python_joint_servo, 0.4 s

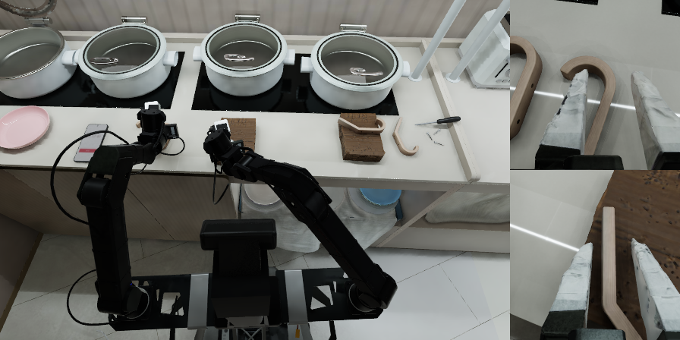R joints 48 142 -115 9 -29 20, 460 71 68, 81 21 -55, 25 -97 0, 33. L joints -10 126 -74 -21 10 -8, 555 277 57, 85 6 -53, 7 -100 0, 32. Camera -94 -30 834, 50 0 -86, -3 -100 -2
right.servo_j([0.841, 2.480, -2.000, 0.163, -0.505, 0.342])
right.gripper.move(0.033)
left.servo_j([-0.172, 2.205, -1.290, -0.360, 0.178, -0.141])
left.gripper.move(0.032)

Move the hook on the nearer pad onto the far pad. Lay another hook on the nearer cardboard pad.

right.servo_j([0.837, 2.496, -1.951, 0.088, -0.505, 0.341])
right.gripper.move(0.000)
left.servo_j([-0.174, 2.311, -1.275, -0.476, 0.175, -0.140])
left.gripper.move(0.029)
